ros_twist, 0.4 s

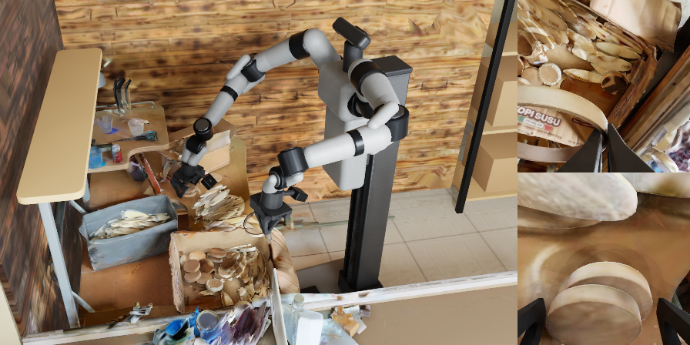R 497 -204 18, 12 -15 -98, 77 64 -1, 76. L 410 381 264, 12 0 -99, -27 96 -4, 4. Camera 838 1498 1267, -28 -78 -56, -94 34 0

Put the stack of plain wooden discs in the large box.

right_twist: {linear: {x: 0.003, y: -0.002, z: -0.012}, angular: {x: 0.00, y: -0.01, z: 0.01}}
right_gripper: {position: 0.034}
left_twist: {linear: {x: 0.000, y: 0.000, z: 0.000}, angular: {x: 0.00, y: 0.00, z: 0.00}}
left_gripper: {position: 0.000}
